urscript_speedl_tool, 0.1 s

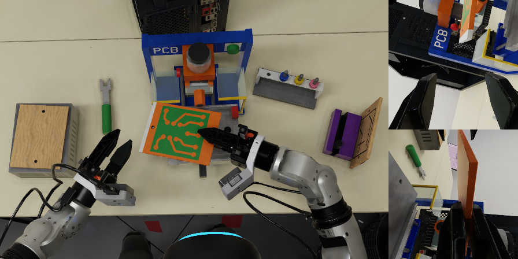R 17 765 216, -91 17 39, -15 -99 8, 4. L -132 788 210, 55 -4 84, 27 95 -13, 49. Camera 938, 0 96 28, 100 0 0

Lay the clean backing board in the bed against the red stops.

speedl(in_tool([0.000, 0.000, 0.000, 0.00, 0.00, 0.00]), a=5) # right
rq_move(255) # right
speedl(in_tool([-0.046, -0.012, 0.002, 0.07, -0.51, -0.44]), a=5) # left
rq_move(101) # left
